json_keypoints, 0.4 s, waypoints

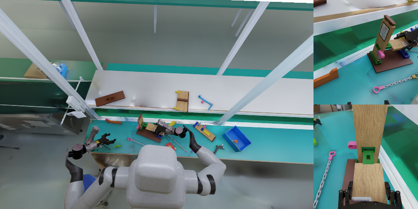R 387 39 107, 26 83 -49, 95 -31 -1, 64. L 268 364 164, 56 -55 -62, -58 -80 18, 69. Camera 12 8 1196, 49 1 -87, 6 -100 2
{"right": {"points": [355.7, -60.2, 165.6, 347.5, 52.3, 106.8, 427.4, 26.5, 106.4]}, "left": {"points": [200.4, 429.9, 238.9, 242.2, 328.9, 172.4, 293.5, 399.6, 156.6]}}

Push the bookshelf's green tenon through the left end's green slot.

{"right": {"points": [357.4, -54.1, 165.4, 368.9, 52.0, 106.5, 409.7, 38.8, 106.3]}, "left": {"points": [200.3, 429.6, 238.9, 242.0, 328.4, 172.4, 293.6, 399.5, 156.6]}}
